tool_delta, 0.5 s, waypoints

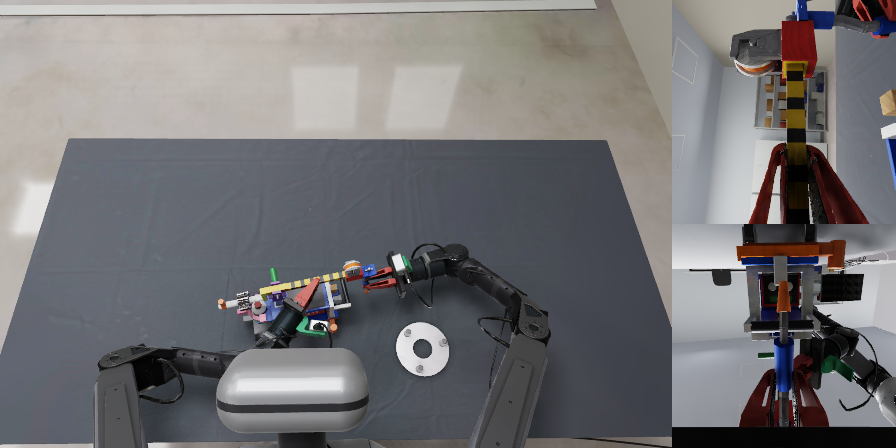R 99 1068 372, -97 1 -24, 24 -2 -97, 15. L -32 982 341, 54 -1 84, 3 100 -1, 12. Camera 1208, 2 89 45, 100 -2 0

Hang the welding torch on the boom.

R499500501516500499485 L499503500500499501488
